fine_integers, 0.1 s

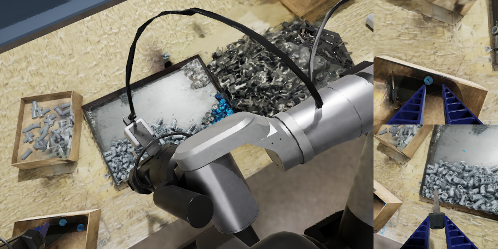R 346 49 199, 45 35 -82, 21 -94 -28, 21. L 353 352 101, 42 -22 -88, -8 -97 21, 24. Camera 235 3 757, 25 -15 -96, -50 -87 1
34622,4941,19921,-27171,-1974,-7036,2117,35320,35177,10089,28482,-524,6416,2449

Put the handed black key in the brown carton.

34622,4932,19918,-27162,-1980,-7036,0,36855,23664,11981,24410,-1165,5901,2546
